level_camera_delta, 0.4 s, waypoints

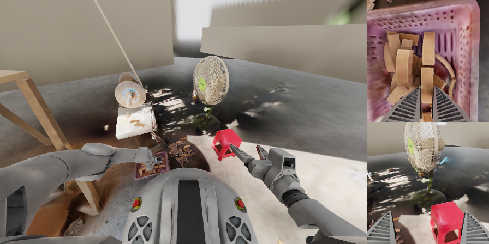R 301 424 294, 2 38 93, 100 1 -3, 119. L -272 926 419, -9 97 22, 23 24 -95, 19. Base. Camera 979, 0 67 75, 100 0 0

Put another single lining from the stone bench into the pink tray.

R500500500 L501501500500500500516 B500500501
